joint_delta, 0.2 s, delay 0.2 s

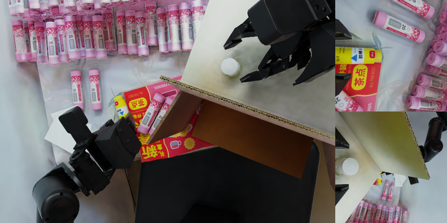R joints -24 -50 32 -109 -22 14 87, 346 -120 295, -35 75 -56, 90 43 0, 53. L joints 47 10 3 -136 51 52 43, 222 222 41, 47 8 -88, 34 -93 10, 53. Camera 288 -180 867, -5 31 -95, -1 -95 -31

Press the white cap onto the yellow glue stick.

R509513517486514507481494 L475546470553527444514494
